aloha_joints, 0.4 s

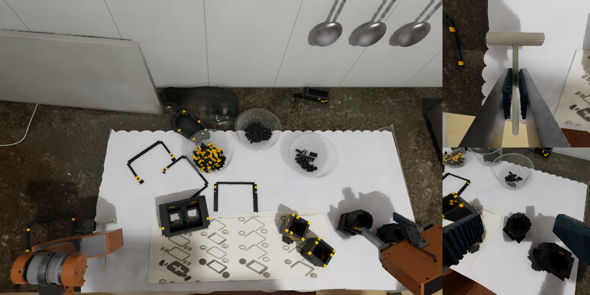R joints 106 -86 -82 -123 22 100 -20, 433 -263 153, 62 25 -74, 38 -93 1, 85. L joints -100 -87 92 -122 -1 120 -11, 413 461 71, 20 4 -98, 17 -99 0, 8. Camera 376 146 798, 38 -1 -92, 0 -100 1
[-1.744, -1.513, 1.601, -2.131, -0.023, 2.102, -0.201, 0.09, 1.852, -1.503, -1.423, -2.140, 0.376, 1.753, -0.341, 0.97]

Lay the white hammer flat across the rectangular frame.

[-1.912, -1.449, 1.924, -1.997, -0.329, 2.007, 0.124, 0.00, 1.852, -1.503, -1.423, -2.140, 0.376, 1.753, -0.341, 0.97]
